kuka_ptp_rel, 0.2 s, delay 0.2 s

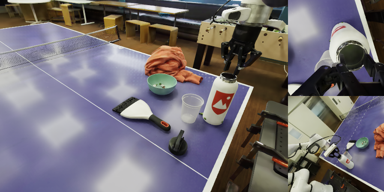R joints -42 -22 37 -156 19 136 -88, 383 -44 253, 0 0 -100, -91 41 0, 38. Camera 328 588 506, 48 -65 -58, -79 -61 2

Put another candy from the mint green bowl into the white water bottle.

PTP_REL {A1 -3.87, A2 4.85, A3 3.07, A4 5.62, A5 -4.06, A6 -0.07, A7 8.52}
GRIP(38.2)
